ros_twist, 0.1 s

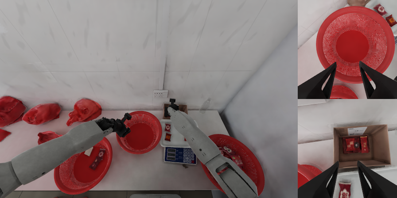R 680 -113 144, 50 -9 -86, -15 -99 2, 50. L 517 218 190, 35 -35 -87, -71 -71 0, 61. Base. Camera 159 61 912, 66 0 -75, 0 -100 0

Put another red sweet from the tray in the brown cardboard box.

right_twist: {linear: {x: -0.137, y: 0.006, z: -0.004}, angular: {x: -0.02, y: 0.01, z: -0.13}}
right_gripper: {position: 0.050}
left_twist: {linear: {x: 0.000, y: 0.000, z: 0.000}, angular: {x: 0.00, y: 0.00, z: 0.00}}
left_gripper: {position: 0.061}
cmd_vel: {linear: {x: 0.000, y: 0.000}, angular: {z: 0.00}}
